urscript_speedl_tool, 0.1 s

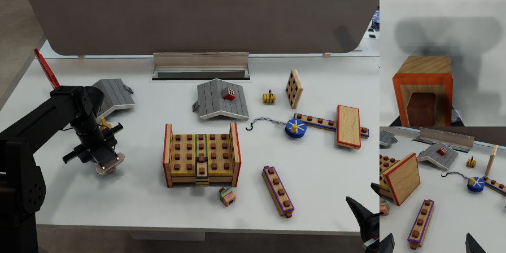R 307 489 234, -42 32 85, 90 1 44, 60. L -279 669 451, 0 100 2, -77 1 -64, 31. Camera 701, -3 77 64, 100 3 0

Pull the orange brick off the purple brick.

speedl(in_tool([0.000, 0.000, 0.000, 0.00, 0.00, 0.00]), a=5) # right
rq_move(81) # right
speedl(in_tool([-0.004, -0.002, 0.004, 0.00, 0.00, 0.00]), a=5) # left
rq_move(255) # left
